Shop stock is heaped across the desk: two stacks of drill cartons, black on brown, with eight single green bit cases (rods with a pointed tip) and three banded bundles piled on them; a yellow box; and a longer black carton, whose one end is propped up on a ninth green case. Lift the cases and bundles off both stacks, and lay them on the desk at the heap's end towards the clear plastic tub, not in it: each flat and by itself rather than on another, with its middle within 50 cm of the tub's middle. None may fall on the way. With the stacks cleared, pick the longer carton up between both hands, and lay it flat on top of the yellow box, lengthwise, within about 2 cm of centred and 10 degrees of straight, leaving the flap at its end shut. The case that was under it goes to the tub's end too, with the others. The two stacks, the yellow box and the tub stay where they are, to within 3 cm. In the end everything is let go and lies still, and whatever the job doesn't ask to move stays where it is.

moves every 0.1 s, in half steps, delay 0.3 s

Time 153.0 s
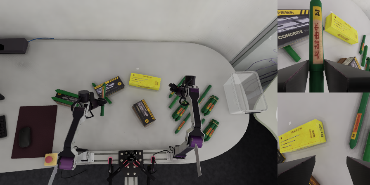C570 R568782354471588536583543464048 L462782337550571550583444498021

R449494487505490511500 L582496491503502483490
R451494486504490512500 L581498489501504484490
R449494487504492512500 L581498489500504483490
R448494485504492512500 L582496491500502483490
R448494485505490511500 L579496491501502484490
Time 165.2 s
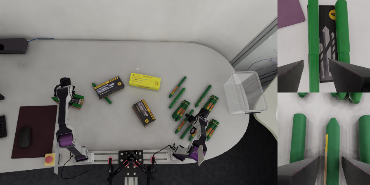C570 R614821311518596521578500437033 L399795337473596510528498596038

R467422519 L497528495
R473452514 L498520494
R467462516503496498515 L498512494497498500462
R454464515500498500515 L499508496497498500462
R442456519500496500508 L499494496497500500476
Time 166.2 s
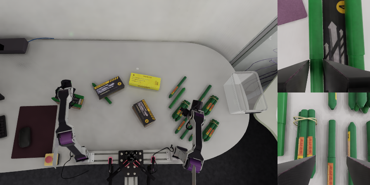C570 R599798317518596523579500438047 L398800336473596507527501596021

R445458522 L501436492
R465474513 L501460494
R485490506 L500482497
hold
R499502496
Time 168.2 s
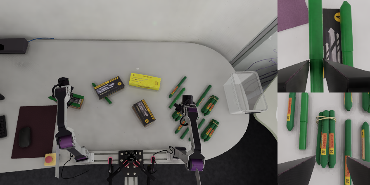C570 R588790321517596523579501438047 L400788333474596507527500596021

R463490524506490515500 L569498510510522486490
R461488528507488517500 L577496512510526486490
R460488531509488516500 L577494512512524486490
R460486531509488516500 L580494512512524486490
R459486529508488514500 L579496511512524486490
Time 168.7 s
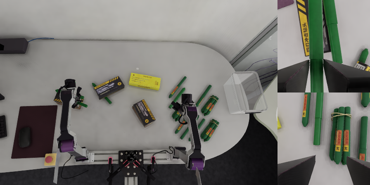C570 R580788325504596527582513444047 L416787336487598517542490590021

R460488531508488514500 L579496511511526485490
R458488530507488517500 L580496509511526485490
R459488529507488517500 L577496509512524486490
R460488531509488516500 L579494511512524486490
R460488531509488516500 L580494509511526485490
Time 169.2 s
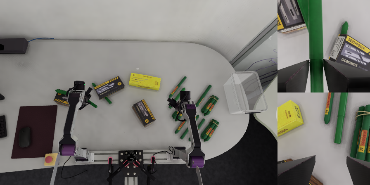C570 R570785331488594532584527452047 L434786338503596527556476579021

R461488528508488514500 L579494511511526485490
R459488529506488515500 L579496511511524485490
R458486530507486517500 L580496509511526485490
R460488531509488516500 L580496509512526486490
R461488528509488516500 L580498509511524487490
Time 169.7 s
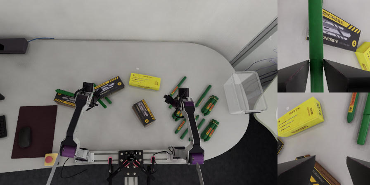C570 R561782337472589535583541462047 L452785340520592534565462565021

R458488527507488517500 L582500508511526485490
R461488528506488515500 L579500508511526485490
R459488529506488515500 L577500509510524486490
R458488530509488516500 L580498509510524486490
R459490529509488516500 L580498509511526485490
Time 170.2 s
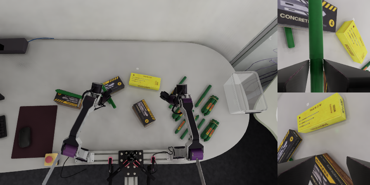C570 R551779343456582537579554472047 L470783343538585537571448547021

R461490528507488517500 L580496509511526485490
R459488529507488517500 L583496510511526485490
R461488528506490515500 L580496509511524485490
R458490527506490515500 L580496509511524485490
R458490527507488517500 L582496508511526485490
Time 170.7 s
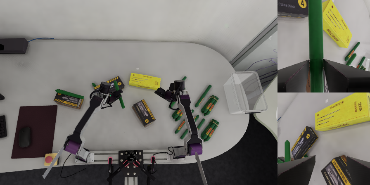C570 R541776349442573536573566484047 L488783344554576535571436529021

R460490526507488517500 L582496508511526485490
R476494517504494509500 L551498506507516490490
R480496514505496507500 L543500506507512493490
R482494513505494507500 L543496506507514493490
R482494513503494508500 L548494505507516490490
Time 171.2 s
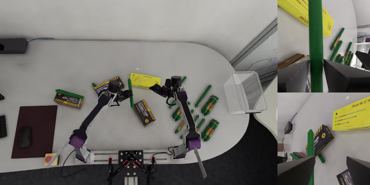C570 R533774354431564534565575492047 L504782346568567529567427512021

R484496512502496506500 L541496505506514491490
R485496510503496505500 L532498504505510494490
R489496508503496505500 L528496502505508494490
R490496507 L526496501505508494490
R492496506 L521496502504508495490
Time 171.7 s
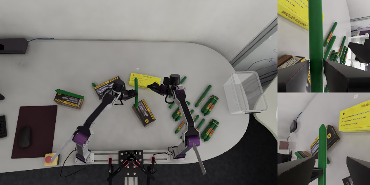C570 R529773357427560533562578496047 L512782347573563526564423504021

R495496503 L520496503505508497490
R498498504 L521496502505508497490
L522494499504508495490
L516494501504506495490
L508496501
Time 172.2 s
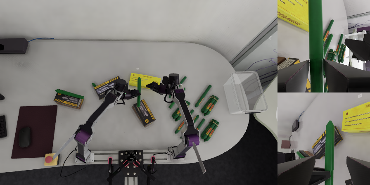C570 R528772357426559533561579497047 L516781348576561525562422500021

L506496501
L506496501
L504496499
L504496499
L504496499
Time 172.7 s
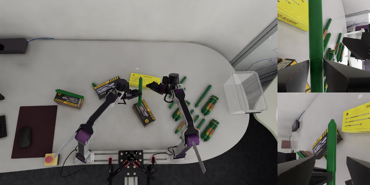C570 R528772358426558533561579497047 L517781348577559524561421499021

L504496499
L504496499
L504498499
hold
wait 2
R487510506498500501500
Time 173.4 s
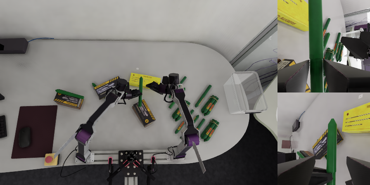C570 R528772358426558533561579497047 L518781348577559524561421498021

R476520512496500501500
R462536515493500500500
R455542520493500500500
R460538516
R469532512
R479522508
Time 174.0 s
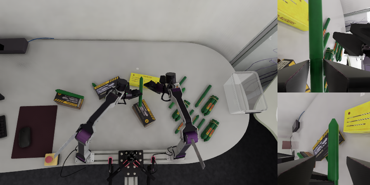C570 R522776361425558532560580495047 L518781348578558524561421497021

R482516506
R490510503499500498460
R496504501499500498460
R500502500499502498466
R499498498500500500479
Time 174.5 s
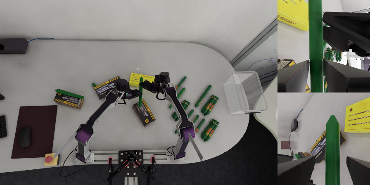C570 R517781363425559530560580494034 L518781348578558523561421497021

R499498498500500500480
R499498498500500500480
L500500500500500500518
L500500500500500500518
L500500500498500501516
hold
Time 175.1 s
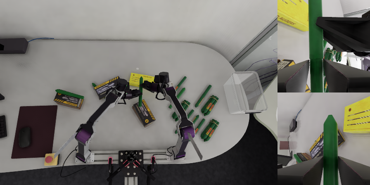C570 R517782363426559531561579494021 L518781348578558524560420497022

L497506500
L496508498
L497508500
L479496495
L463486489
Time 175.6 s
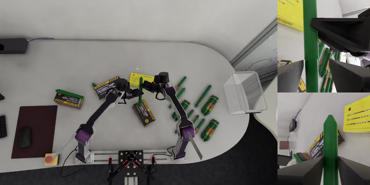C570 R517782363426559530561579493021 L519779348578558524560420496038

R523504505498504497490 L438478492496490505500
R547510508496506491490 L422482497494484509500
R560512512496508488490 L419486496493482510500
R569510515498510487490 L427496500491480511500
R574512514497510485490 L435504505490478514500
R576514514497510485490 L441508503489480513500
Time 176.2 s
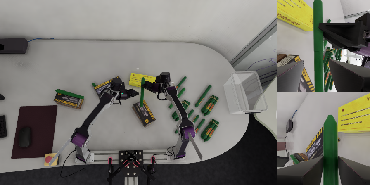C570 R523784363430564531564576489021 L507775346575561526563422502038

R578514516497510485490 L441510503489480513500
R579518515495512486490 L439510504489478513500
R576518514495512486490 L441510503489478513500
R576518514494510485490 L441510503489480513500
R576518514494510485490 L439510504489480513500
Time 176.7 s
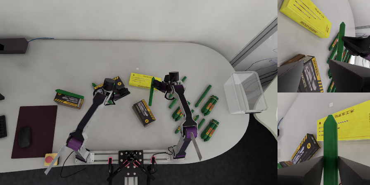C570 R541787366441573534572567482021 L494775346564570532569429516038

R576518514494510485490 L439510504489478513500
R578520513494510485490 L441510503489478513500
R578520513494510485490 L441508503489478513500
R576520514495510486490 L441508503491480511500
R575520513495510486490 L441506503491480511500
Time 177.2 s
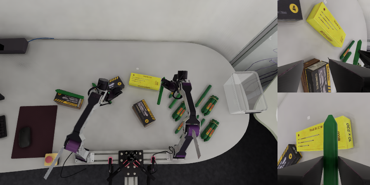C570 R558791368454582535579555473021 L481777347552578535572438532038

R577520512494510485490 L439508504489478513500
R577520512494510485490 L441506503489478513500
R578520513495510486490 L441508503489478513500
R578522513494510485490 L441508503489478513500
R577522512494510485490 L441508503489480513500
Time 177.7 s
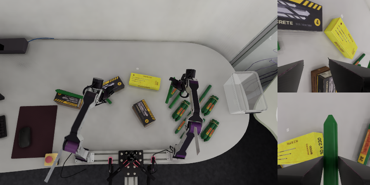C570 R576795371469588534582543464021 L469778347539585537571448546038

R576522510494510485490 L440510501489480513500
R579522511494510485490 L440512501488478511500
R577520512495510486490 L441512500488478511500
R577520512495510486490 L441512503489480513500
R579522511492510486490 L440512501489480513500
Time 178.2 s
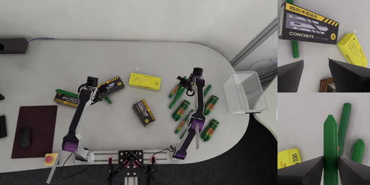C570 R594800374484593533584530455021 L456779348525590536568457560038

R576522510492508486490 L441510500489478513500
R577522512494508485490 L441510500488478511500
R579522511494510485490 L441510500488480511500
R579522511494510485490 L440512501489480513500
R577524509494510485490 L441512500488478514500
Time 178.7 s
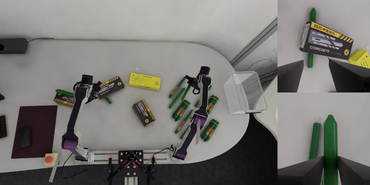C570 R612803377498596529583518447021 L444779348512594532561468572038

R579526511494510485490 L440512498488478514500
R576526510494508487490 L443510499488480511500
R562546508495506489490 L438510500488478511500
R548566505496506491490 L434510500488476514500
R531566502495504493490 L443512499489480513500
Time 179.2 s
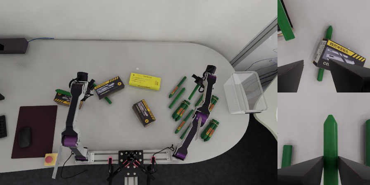C570 R629807379513596525580505440021 L432781349498596526552479582038

R516556498 L437512498488478514500
R507544495 L429512496486474515500
R506524498 L446510499490482510500
R505514497 L454518498490486507500
R506510498 L456522497491486509500
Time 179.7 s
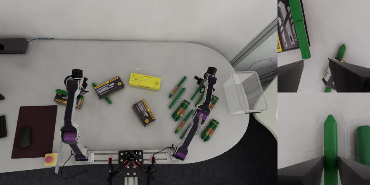C570 R636819380518596522578500437021 L418781349483597517539490592038

R506508498 L453524496491484509500
R506508498 L460522496490486507500
R504508499 L468518496492488506500
R504508499 L473514497493490505500
R504508499 L477512495493492505500
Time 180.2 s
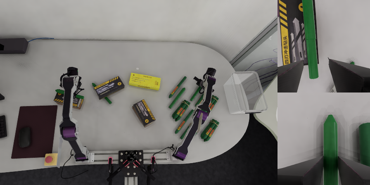C570 R636821380518596522578500437021 L409785350477597511530496595038

R504506499 L481510494495494503500
R504506499 L487514495497496502500
R504506499 L488516494
R504506499 L488520494
R504504499 L488516494
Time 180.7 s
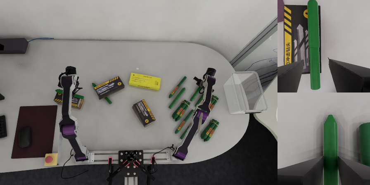C570 R636821380518596522578500437021 L406786351474596509527499596038

R503502498 L491510494
R503502498 L491506494
L492506496
L492506496
R502504499 L492506496
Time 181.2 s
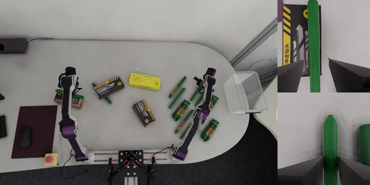C570 R636821380518596523578500437021 L405788351474596508526499596038

L493506493
L493506493
L495504496
L495502496
L495502496
L495502496
L495502496
L495502496
L498502497
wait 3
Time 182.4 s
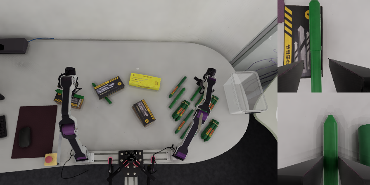C570 R636821380518596523578500438021 L404788350474596508526499597038

R500502500500500500514 L498516501498498501500
R500500500500500500513 L497530502
R499482498500500500511 L494546502
R496462498 L493552500
R488436496 L492542499
R483416497 L494530499
R483424500 L497516500
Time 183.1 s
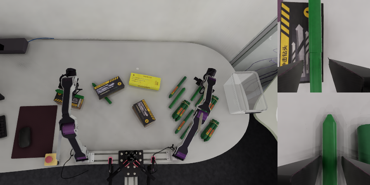C570 R637821379518596521578499437033 L403795351473596507525500597038

R468434500 L498514501
R454440494 L498516501
R439444490501498502515 L498512501502500499461
R436444489501498502515 L500506500500500500461
R435446487501498502508 L500486500500500500475
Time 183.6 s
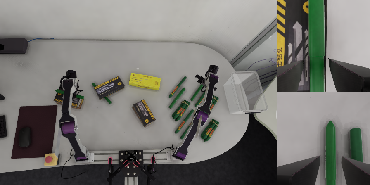C570 R633807378519596522578499437033 L402800351473596507525500597038

R436450486 L502474499499500498477
R456466490 L500478500502500499477
R456464490 L500460503504500499477
R449460487 L502442496
R441454486 L504428495
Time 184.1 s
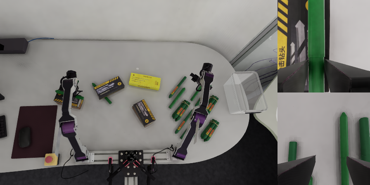C570 R620798376519595523579500438047 L402800349473596504524503597024

R438450488 L503426498506500501490
R459466490 L503452500
R478482493 L502476503
R491492494 L501490502
R495494493 L503494500
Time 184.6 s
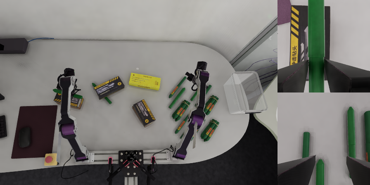C570 R610790375519595524579500438047 L402788348473596504524502597024

R494496495 L504494502
R494496495 L502492503
R494494495 L502492503
R495494496 L502492503
R495496496 L501494502
R494494495 L501494502
R494494495 L502494503
R495494496 L504494502
R495494496 L504494502
R476490490502498506500 L533492501508510494490
R460486485503494510500 L563490502512520486490
R461482486503494510500 L563486502512520489490
R447476488508490514500 L563486502512520489490
R431476485509488520500 L569486505514522488490
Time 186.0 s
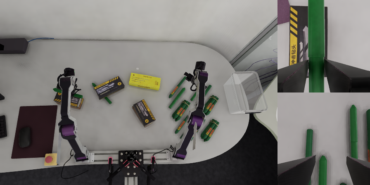C570 R607790373515596523579502439047 L407789348478597508529499596024

R418476482509486523500 L581486504514524485490
R418474482509484523500 L583486503516526484490
R421474482511484522500 L580486502516526484490
R421474482511484522500 L579484501514526485490
R420474481509484523500 L580484502514526485490
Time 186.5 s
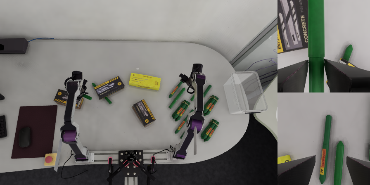C570 R593787370497596529583518448047 L424788348491598519545487588024

R420474481509484523500 L583486503516526484490
R420474481509484523500 L583486503516524484490
R419474479511484522500 L582486501514524485490
R421476478511486522500 L582486501514526485490
R421476478509486523500 L582486501516526484490
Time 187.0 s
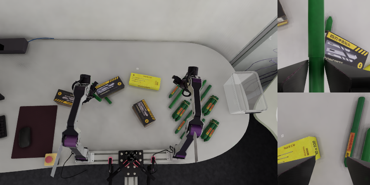C570 R575783367475590535584538461047 L442786348509595529558472576024

R421476478509484523500 L582486501516526484490
R422476479509484523500 L582486501516526484490
R421476478509484523500 L583486500516526484490
R421478478509484523500 L583486500514526485490
R421478478506484523500 L583486500514526485490
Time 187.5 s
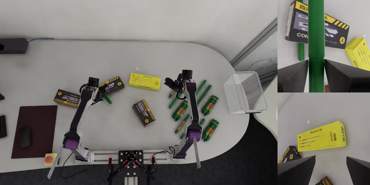C570 R557779364455581537579556475047 L461785348527590534568457560024

R422478477506484523500 L582486501514526482490
R422476477509484523500 L583488500513526484490
R422478477509484523500 L580490499513526484490
R428480478508486521500 L583488500514526482490
R435482477506486518500 L583490500513526484490
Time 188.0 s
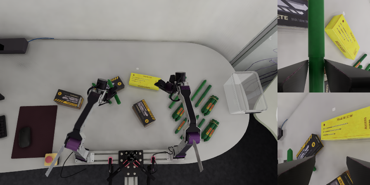C570 R539775361436568536569571489047 L479784348545582536571443541024

R460486482503490510500 L583490500514526485490
R482490488501496504500 L583488500514526485490
R493492493 L582486501513526484490
R495492493 L574486501513524484490
R495492493 L556488502511516487490
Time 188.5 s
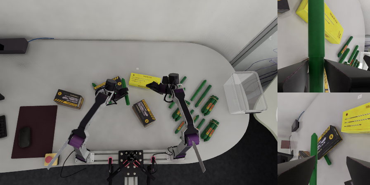C570 R528773358426559533561579497047 L498783348562572532570431520024

R495492493 L546488499509514491490
R495492493 L542486500509514491490
R497492495 L540484501509512491490
R497492495 L533486501507510493490
R495492493 L527486500507508493490
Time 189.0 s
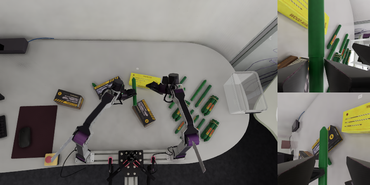C570 R528773358426558533561579497047 L510782348572565527565425507024

R495492493 L523486501507508493490
R497492495 L522486499505508494490
R497492495 L523486501505508494490
R495492493 L524484500507508493490
R495492493 L520484501507506495490
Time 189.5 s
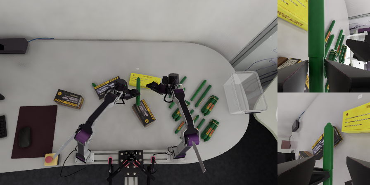C570 R528773358426558533561579497047 L515782348575561524563422502024

R495492493 L512486499505504497490
R495492493 L507486500
R497492495 L506488501
R497494495 L506486501
R498496497 L506486501
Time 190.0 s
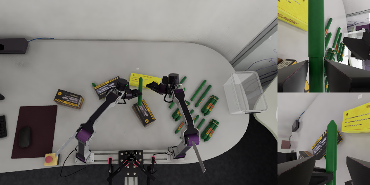C570 R528773358426558533561579497047 L517782348577560523562421499024

R498496497 L506486501
R498496497 L506486501
R498498497 L506486501
R498498497 L504488499
R498498497 L503490500
R498498497 L502494499
R498498497 L502494499
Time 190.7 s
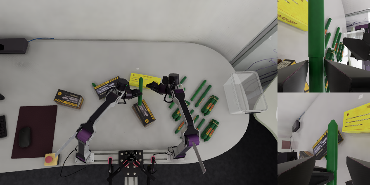C570 R528772358426558533561579497047 L518781348577559523561421498024

R498498497 L502496499
L502496499
L502496499
L502496499
L502496499
L502496499
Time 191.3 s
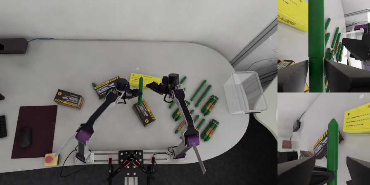C570 R528772357425558533561580497047 L518781348578559523561421498024

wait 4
R491510509
R482520516500502500500
R466530522
R457540523500504500500
R462538519
R470532514
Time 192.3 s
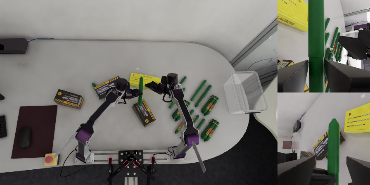C570 R525773359425557534560580497047 L518781348578558523561421497024

R479522512
R484518512
R491512509502500499460
R497506507502500499460
R499500506502500499467
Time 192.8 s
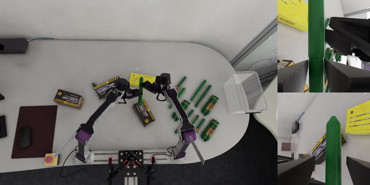C570 R518779362426557534560580496047 L518780348578558523561420497024

R498498504503500500476
R498498504503500500476
R498498504503500500476
R499498506 L499502498500500500518
R499498506 L499502498500500500518
